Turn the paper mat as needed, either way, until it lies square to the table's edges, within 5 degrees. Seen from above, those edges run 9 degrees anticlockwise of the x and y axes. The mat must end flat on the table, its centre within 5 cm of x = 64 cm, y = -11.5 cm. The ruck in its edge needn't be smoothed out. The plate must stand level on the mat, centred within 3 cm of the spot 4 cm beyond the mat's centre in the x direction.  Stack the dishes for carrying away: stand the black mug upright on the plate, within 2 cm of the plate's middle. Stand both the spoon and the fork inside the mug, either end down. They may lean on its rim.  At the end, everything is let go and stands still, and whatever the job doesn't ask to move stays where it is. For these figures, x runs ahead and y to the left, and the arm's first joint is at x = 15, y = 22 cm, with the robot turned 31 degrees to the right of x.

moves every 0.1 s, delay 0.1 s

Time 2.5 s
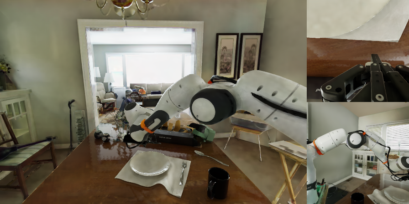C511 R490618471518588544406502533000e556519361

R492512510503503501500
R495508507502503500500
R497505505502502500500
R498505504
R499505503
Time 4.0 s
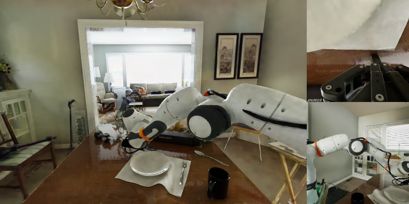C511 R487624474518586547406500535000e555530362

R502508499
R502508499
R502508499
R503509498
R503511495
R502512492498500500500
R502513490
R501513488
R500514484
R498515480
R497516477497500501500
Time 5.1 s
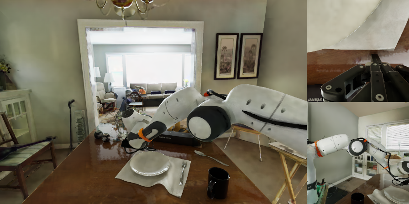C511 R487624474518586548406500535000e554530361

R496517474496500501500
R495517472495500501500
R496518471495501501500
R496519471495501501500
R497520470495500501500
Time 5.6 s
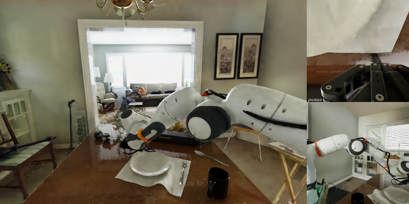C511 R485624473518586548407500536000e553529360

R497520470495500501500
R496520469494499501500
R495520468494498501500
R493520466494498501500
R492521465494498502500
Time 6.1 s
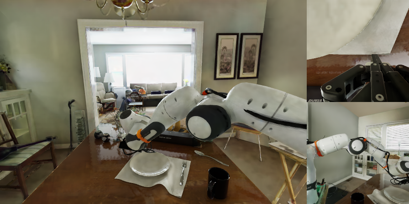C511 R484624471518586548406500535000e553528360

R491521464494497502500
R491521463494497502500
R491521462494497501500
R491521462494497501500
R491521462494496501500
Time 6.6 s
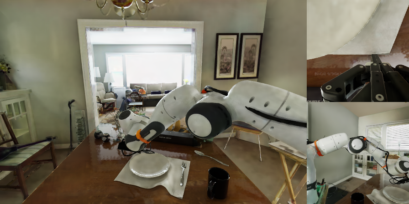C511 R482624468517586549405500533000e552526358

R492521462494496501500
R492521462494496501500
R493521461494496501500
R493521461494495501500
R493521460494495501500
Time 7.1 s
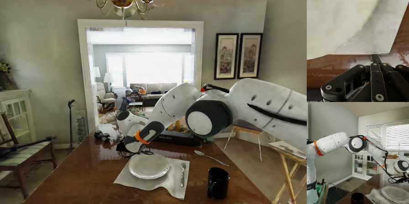C511 R480624465515586549404500529000e551524357

R493521460494495501500
R494521461494495501500
R495521464494495501500
R496521466494495501500
R496521466494495501500
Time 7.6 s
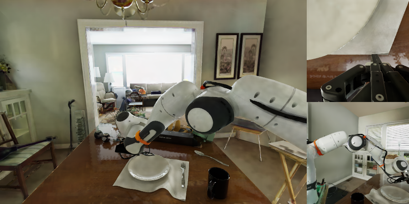C511 R478624462513586550403499526000e551522356

R495521464494495500500
R494521461494494500500
R494521460494494500500
R494521459494494500500
R493522456494493500500e498484491
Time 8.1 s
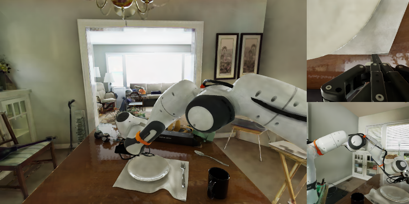C511 R477624461511586550403499524000e551520355

R492522454494492500500
R493522455494493500500
R495522457493494500500
R496522458493494500500
R497522458494494500500
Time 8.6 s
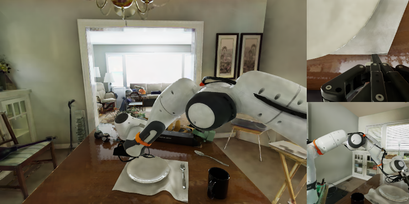C511 R474624457509586551402499519000e550518353

R497522458494494500500
R497522457494494499500
R497522457493494499500
R496522454493493499500e499485491
R495522452493492499500
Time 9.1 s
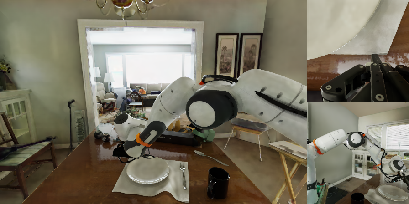C511 R473623455507586551401499516000e550517353

R496522452493493499500
R498522455494493499500
R499522456494493499500
R498523454494492500500e500484492
R498522451494492500500
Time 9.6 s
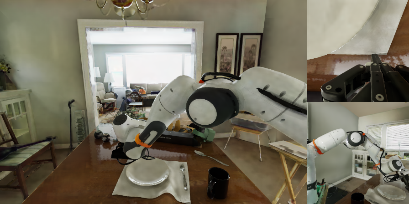C511 R471623451505586551401499512000e549515351

R499522452493493499500
R500522454493494499500
R500523452493493499500e500485491
R499523450493492499500
R499523450493492499500e500484490
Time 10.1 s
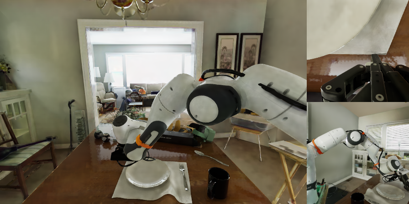C511 R470623448503586552400499508000e549513350

R500523450493493499500
R499523448493492499500e500484490
R499523446493492499500
R501523451493493499500e500486491
R501523449493493499500
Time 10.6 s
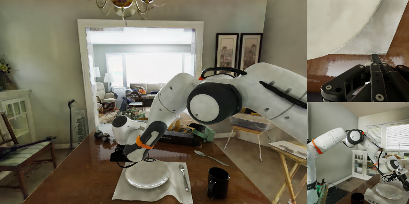C511 R469623446502586552400498506000e549512349

R500523447493492499500e500484490
R501523448493492499500
R503523453493494498500e501487492
R504523455493494498500
R504523455493494498500e501488493
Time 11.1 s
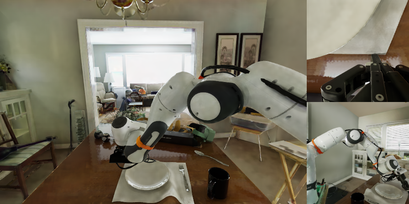C511 R468623444500586552400498504000e549511348

R504523455493495498500
R500500500500500500500
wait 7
R501502500
R503504498
R504506496
R505508494499500500500
R507510492
R508511490498500499500
R509513487497501499500
R511514485496502498500
R512515482496502498500
R513517479495503498500
R513517477495503497500
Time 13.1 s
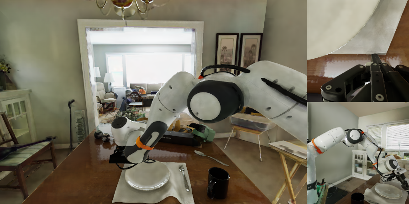C511 R467623443500586552400498504000e549511348

R514518474495502497500
R513518471495501497500
R512519468494500497500
R512519466494500497500
R511519463494499497500
R511519460494498497500
R511519458494498497500
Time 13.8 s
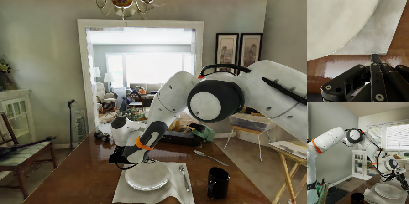C511 R468623442501586552400498504000e548510347

R511519460494497497500
R511519463494496498500
R511520466495496498500
R511520467495495498500
R511520468495496498500
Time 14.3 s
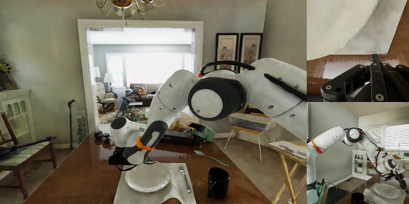C511 R467623440500586551400499502000e548509346

R511520466495496498500
R511520463495497497500
R510520461495497497500
R500500500500500500500
R500500500
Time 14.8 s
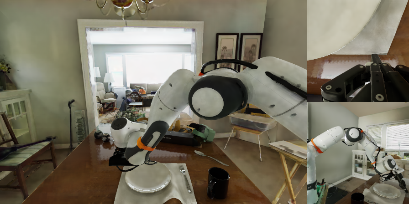C511 R467623439499586551400499500000e549508346

hold
hold
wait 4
R503483502499501500540
R506466504498502501540
R526452495495506503540
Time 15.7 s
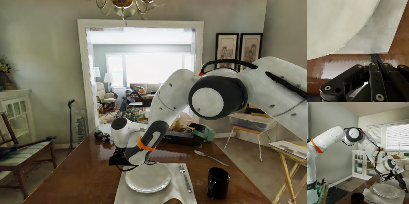C511 R468623439499586551400498502009e549506346

R545442483491510505530
R565443468488512506521
R578447455486513506512
R585454445485514506500
R587459438485514507500
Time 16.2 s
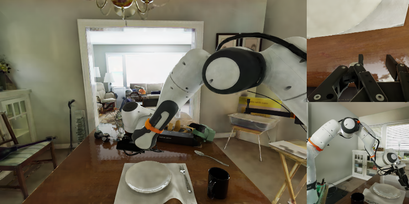C511 R482608439501590544402492517044e559491345

R587463436485514507500
R587465436486514508500
R586467437487514507500
R585468438487514507500
R585471438488513506500
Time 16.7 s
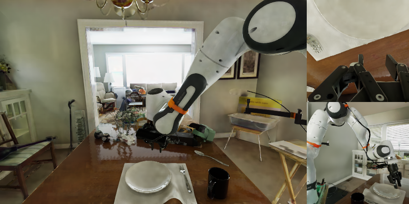C511 R512598425502596529409490540044e579471336

R585472438488513506500
R586475438488513505500
R586477439488513504500
R586481440488513503500
R585485441488514503500
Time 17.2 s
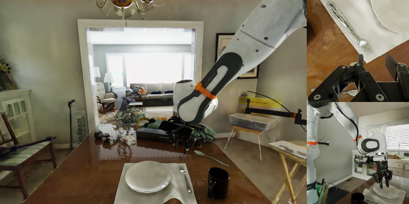C511 R541592409502599514420493560044e598460324

R576494445489512503500
R566502450490511504500
R544515461493507503500
R525525471495504503500
R510529480498500503500
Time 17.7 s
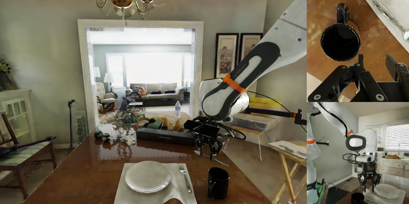C511 R566593396502600501432501574044e612457313

R503530487
R501527492
R501525494
R500520495
R500517495
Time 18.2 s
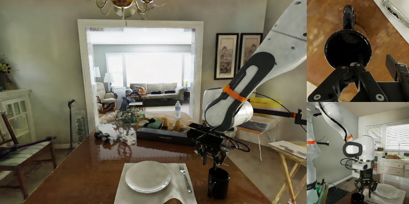C511 R567602393501600500433501575044e609457316

R499514495
R499511495
R500508494
R500505495
R500502495
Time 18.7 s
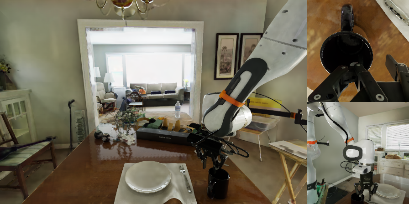C511 R567606393501600500433501575044e606458320

R500501495
R499501495
R499501494
R500501494
R500500495
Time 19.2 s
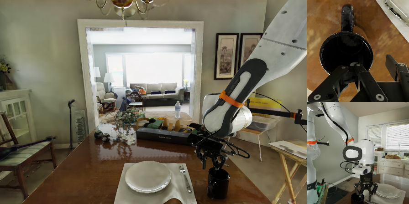C511 R567606393500600500432500574044e606458320

R501499497
R500498498
R500497499
R500497499
R500497499
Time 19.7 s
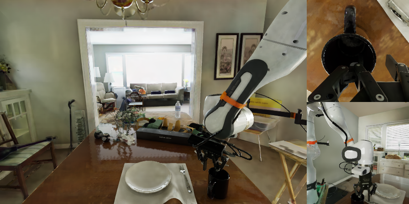C511 R567607392500600500432500573044e606458320

R500498499
hold
hold
hold
hold
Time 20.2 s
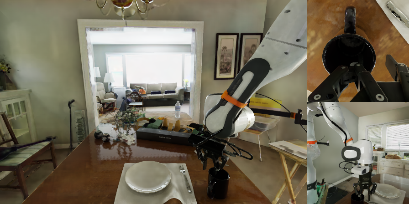C511 R567606391499600501432499573044e607458319

R500500500499500499460
R500500500499500499460
R500500500499500499460
R500500500499500499470
R500500501499500499480
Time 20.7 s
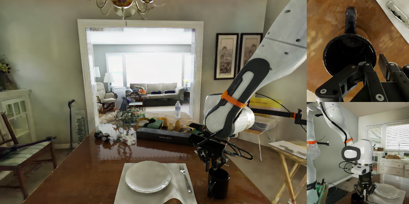C511 R567606391499600500432500573015e607458319

R499500502500500500490
R500501503500501500493
R500500503500501500493
R500500503500501500493
R500500503
R500500503
R500500503
R500500502
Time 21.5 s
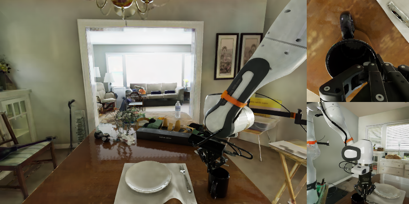C511 R567606391500600500432500573007e607458319

hold
hold
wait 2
R495484501
R489467503
R467456508
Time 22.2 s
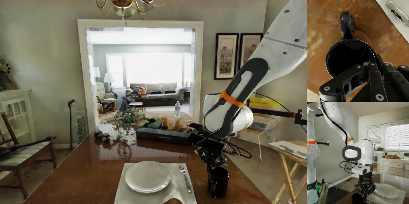C511 R567605392500600499432501573007e607458319

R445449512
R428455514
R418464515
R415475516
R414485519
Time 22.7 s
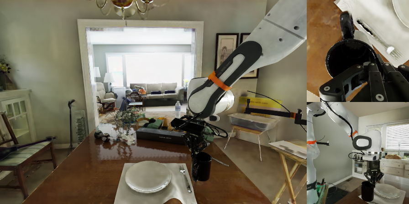C511 R547589397498600500432499573006e605458317

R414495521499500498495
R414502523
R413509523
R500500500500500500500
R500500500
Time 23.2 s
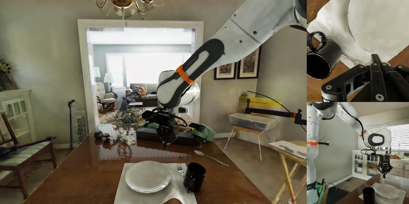C511 R517584404498600501431498572000e592462325

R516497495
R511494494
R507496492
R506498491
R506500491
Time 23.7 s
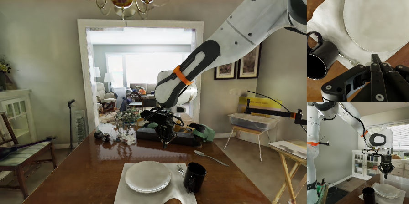C511 R518584406498600501432498573000e590462327

R505500492
R503499495
R500499497
hold
R497501501
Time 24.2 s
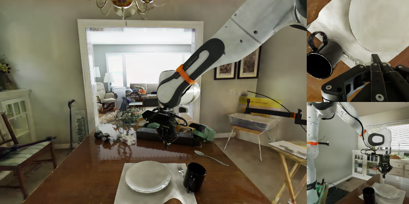C511 R520583403498600500431499573000e592462325

R498501502
R498502502
R499501502
R499501502
R509505497501497501540
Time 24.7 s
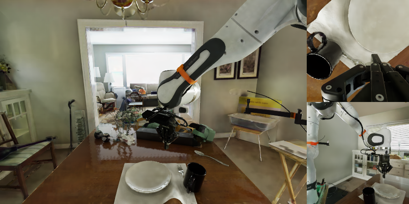C511 R519583403498600501431498573000e593461325

R518508493501494503540
R531511486502491506540
R542511481503489508531
R549510477503488510521
R551508474504487511512
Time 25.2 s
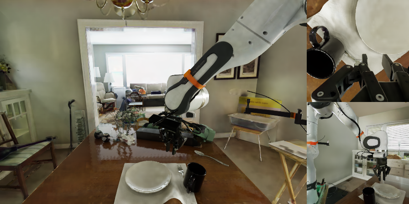C511 R526588401493600503424493565037e596460322

R551509474504488510500
R550511474504488510500
R538517481503492507500
R527522487502495505500
R513522493501498503500
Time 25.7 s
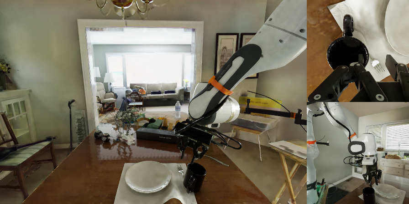C511 R543594393482598506417481553044e607457316

R502521498
R497518502
R496517504
R497514506
R498512506
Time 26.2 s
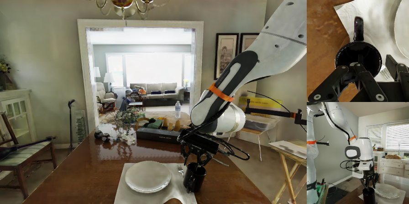C511 R545600391479598506417479551044e605458317

R498508507
R498505507
R498503507
R498502507
R498502507
R498502507
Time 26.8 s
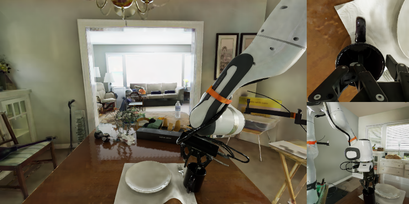C511 R545602391480598506417479551044e603458319

R498502507
R498503505
R498502503
hold
hold
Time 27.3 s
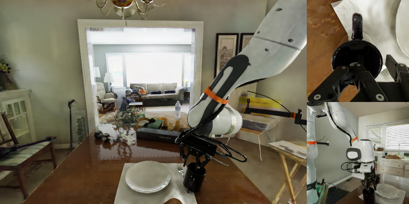C511 R544603393480598507417479551044e602459320

hold
R501499498
R501499498
R501499498
R501499498
R501499498
R501499498
R501499498
R501499498
R501499498
R501499498
R500499498
R500499498
R500499499
R498500500500500500460
R496501502500500500460
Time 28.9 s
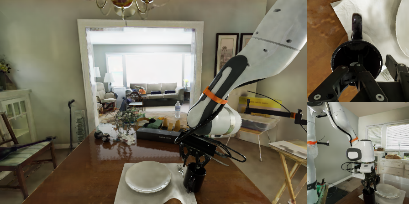C511 R544603393480598506417480552042e601459320

R494502504500500500460
R494502504500500500470
R494502504500500500480
R496503503500500499490
R497504503500500499493
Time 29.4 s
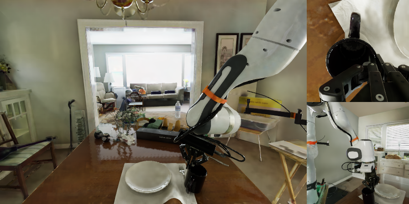C511 R543602393479598506417479552007e601459320

R497504503500500499493
R497504503500500499493
R497504503
R497504503
R497504503
R497504502
R498504502
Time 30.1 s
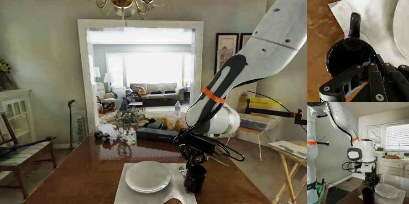C511 R543602393479598506417479552007e601459320

R498504502
R498504502
R498504502
R496489502
R494474503500500498493
R477464508500501496493
R461455514499502495493
R445456519499502495493
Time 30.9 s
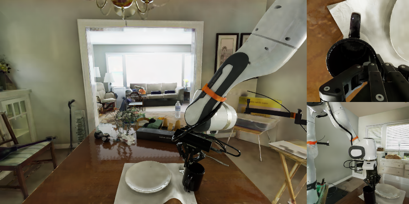C511 R539599393483598504416483551007e601459320

R437463523500502494493
R432475525500502493493
R430487527499502492493
R429497529499502491493
R428502531499503491493
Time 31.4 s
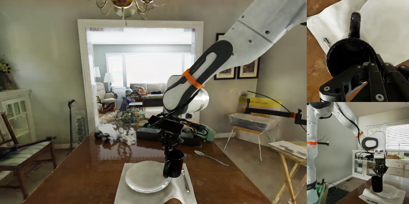C511 R517587398489599502415490551007e593461323

R432508531500503491493
R437511530500502492493
R452519526501502493493
R465524522501502494493
R480522517501502495493
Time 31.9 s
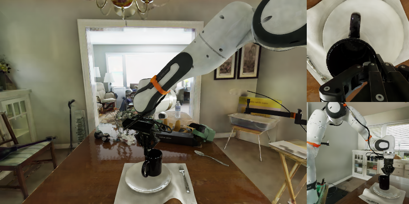C511 R495593405497600499414498552007e575471333

R490517513501502497493
R495509510502502498493
R497503508
R498499507
R499501506
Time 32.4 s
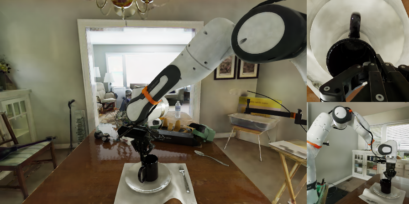C511 R491601407501600498415501552007e568477337

R499503506
R499504506
R499505506
R499506506
R499506506
R499505506
R499505506
R499505506
R499505506
R499505506
R499505506
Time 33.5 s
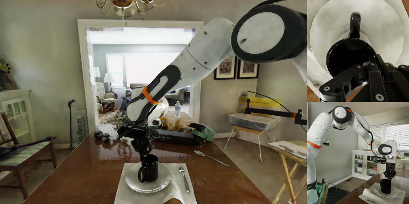C511 R491601407501600499415502553007e568477337

R498505506
R499505506502501500525
R499505506502501500525
R498505506502501500524
R498502505501501500514
R498497503
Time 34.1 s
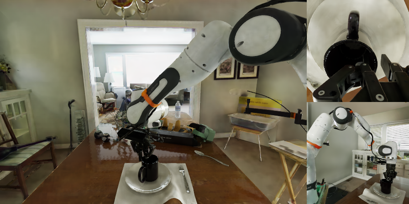C511 R491603408502600500415502553030e567478337

R499494502
R500494500
R501496498
R502497497
R503497497
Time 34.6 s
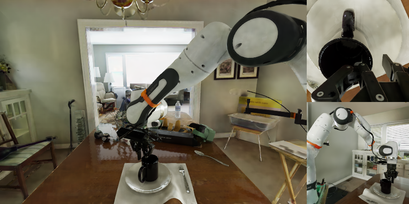C511 R490603409501600500416500554032e567479338

R503497497
R503497497
R503498497
R503498497
R503480498
R503462498
R522452503503492503500
R541449509505484505500
